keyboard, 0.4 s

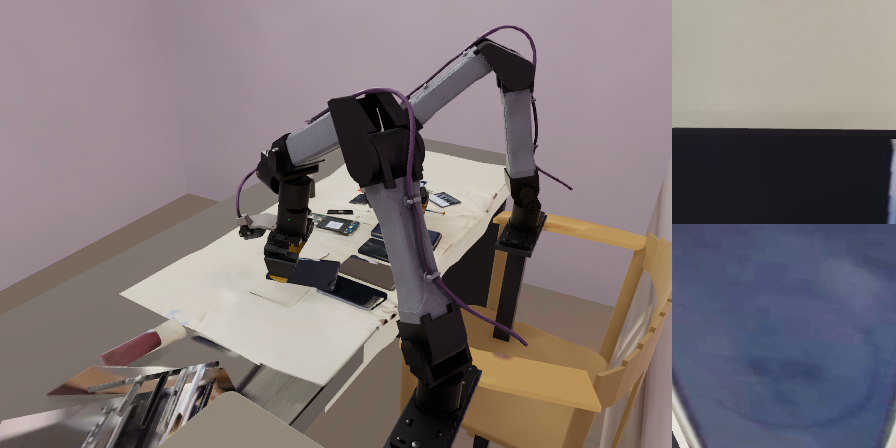R 166 575 1069, 7 95 -30, 48 23 85, 88. L -96 559 878, -13 99 3, 18 0 98, 85. Camera 600, 0 47 88, 100 0 0

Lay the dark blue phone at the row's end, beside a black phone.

R> x1 L> d19 f1 s47 e11 j1 x21
